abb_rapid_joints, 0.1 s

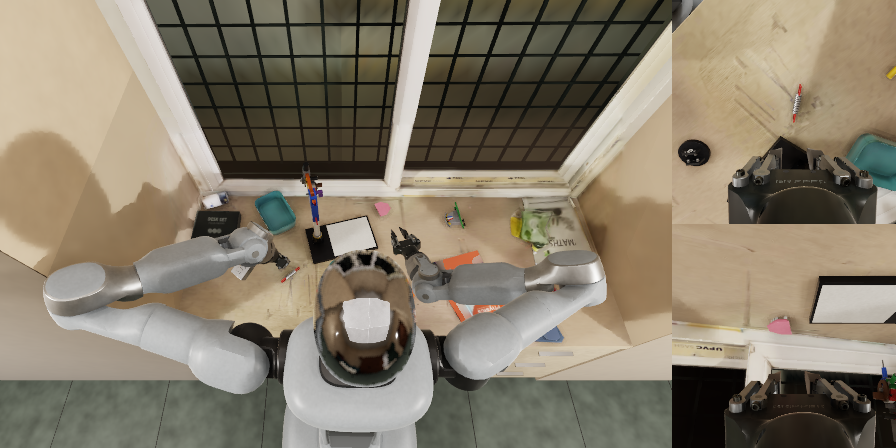R joints 10 33 -95 124 -101 -16 -54, 490 -158 166, 86 21 -47, -24 97 -1, 28. L joints -69 -18 123 -134 68 -45 28, 362 214 205, 30 -17 -94, 62 78 6, 31. Camera -151 26 1309, 50 2 -86, 0 -100 -2
T_ROB_R: MoveAbsJ [10.0,32.6,-94.7,124.2,-101.3,-15.7,-54.3], vmax, fine, tool0;
T_ROB_R: g_MoveTo 28.1;
T_ROB_L: MoveAbsJ [-69.3,-18.0,122.9,-134.3,68.1,-45.2,28.4], vmax, fine, tool0;
T_ROB_L: g_MoveTo 30.6;

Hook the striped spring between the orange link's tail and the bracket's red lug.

T_ROB_R: g_MoveTo 27.6;
T_ROB_L: MoveAbsJ [-65.1,-21.8,126.1,-129.7,77.6,-41.8,18.7], vmax, fine, tool0;
T_ROB_L: g_MoveTo 29.5;
